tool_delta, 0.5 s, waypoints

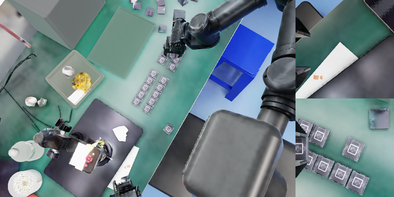R 112 955 382, 0 100 0, 99 0 -13, 38. L -73 916 -185, 0 100 0, -33 0 94, 52. Camera 1009, 0 98 18, 100 0 0

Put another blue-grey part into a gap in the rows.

R535493509500500532493 L500500500500500500501
